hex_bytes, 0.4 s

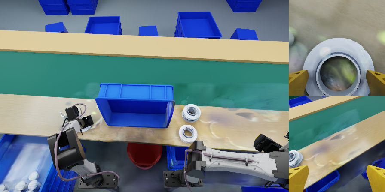R 490 597 187, 48 51 72, 82 3 -57, 82. L -409 950 440, -20 87 45, 91 0 41, 83. Camera 974, 0 82 57, 100 1 0

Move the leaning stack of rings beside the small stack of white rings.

80080080080080080020D7F480380980D7EE7FC2D1
